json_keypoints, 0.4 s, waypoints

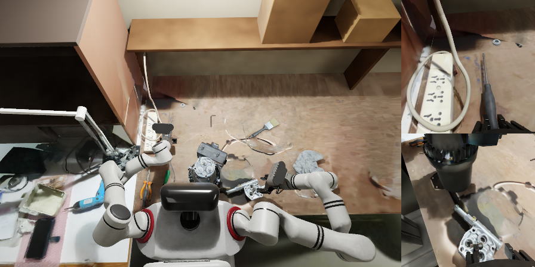R 192 -312 129, 21 43 -88, 90 -44 0, 48. L 471 131 45, 57 3 -82, -4 -100 -7, 19. Camera -101 -35 1204, 46 0 -89, -2 -100 -1
{"right": {"points": [166.8, -363.5, 234.5, 161.3, -297.5, 128.8, 222.7, -327.2, 129.0]}, "left": {"points": [401.7, 127.6, 143.5, 469.8, 112.2, 44.0, 471.3, 150.8, 46.6]}}

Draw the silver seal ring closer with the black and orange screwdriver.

{"right": {"points": [166.7, -363.3, 234.6, 161.2, -297.3, 128.8, 222.8, -327.1, 129.2]}, "left": {"points": [449.3, 96.1, 141.9, 519.1, 105.4, 44.2, 522.8, 123.9, 50.7]}}
